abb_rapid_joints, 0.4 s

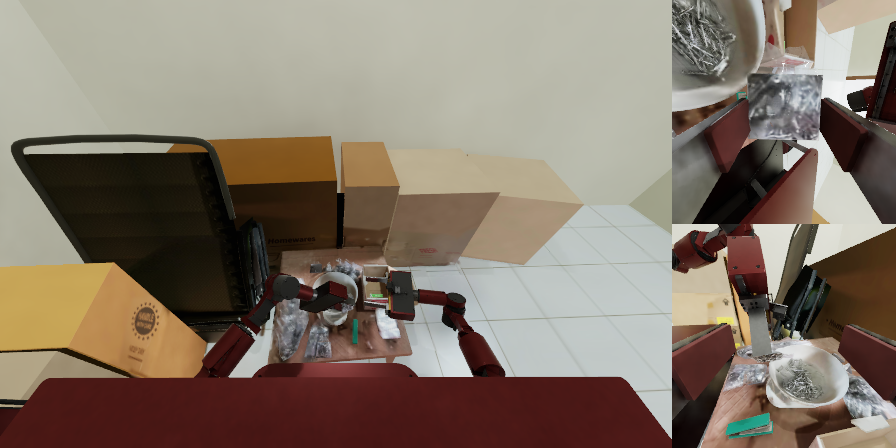R joints 118 -85 -85 -37 89 88 -114, 494 -116 224, 15 99 -5, 99 -15 0, 86. L joints -95 -109 122 -83 -24 67 -28, 470 -39 166, 10 -74 -67, -3 -67 74, 53. Torso joints 270. Base. Camera 93 0 949, 71 0 -70, 0 -100 0
T_ROB_R: MoveAbsJ [117.7,-85.5,-84.7,-37.4,89.3,87.9,-114.5], vmax, fine, tool0;
T_ROB_R: g_MoveTo 85.9;
T_ROB_L: MoveAbsJ [-94.8,-109.3,121.8,-83.4,-24.4,67.3,-27.9], vmax, fine, tool0;
T_ROB_L: g_MoveTo 53.3;
Set_torso [269.9];
Set_base [0.0,0.0,0.0];

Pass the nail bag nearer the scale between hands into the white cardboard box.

T_ROB_R: g_MoveTo 86.3;
T_ROB_L: MoveAbsJ [-97.7,-108.2,114.6,-75.5,-46.3,61.3,-12.8], vmax, fine, tool0;
T_ROB_L: g_MoveTo 47.1;
